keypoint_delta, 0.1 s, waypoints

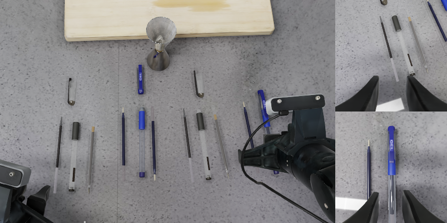R 215 675 171, -6 88 47, 99 1 12, 25. L -155 637 81, 20 81 55, 96 -4 -28, 27. Camera 718, 5 95 30, 100 -6 0

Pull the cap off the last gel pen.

R501500500496500499505500500 L500497503503496507495491513
